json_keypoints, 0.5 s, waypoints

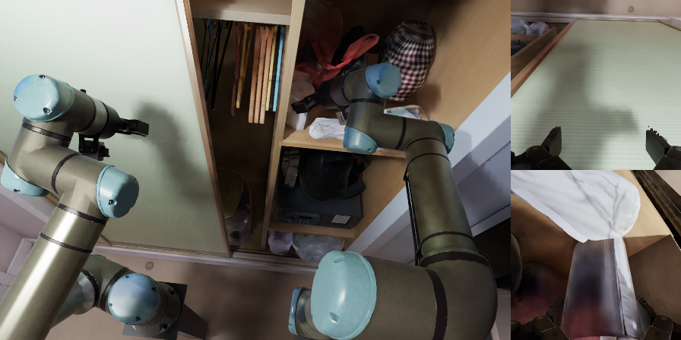R 581 -89 871, 46 47 -75, -72 70 0, 78. L 365 366 931, 48 0 -88, -2 100 0, 88. Camera -97 2 1578, 51 3 -86, 10 -99 2
{"right": {"points": [525.5, -145.6, 961.4, 616.0, -123.1, 871.3, 545.8, -54.9, 871.0]}, "left": {"points": [308.1, 365.5, 1036.8, 364.1, 419.8, 931.0, 366.2, 312.2, 931.5]}}

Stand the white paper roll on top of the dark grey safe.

{"right": {"points": [519.3, -145.9, 965.5, 594.5, -109.6, 874.6, 553.0, -69.2, 874.8]}}
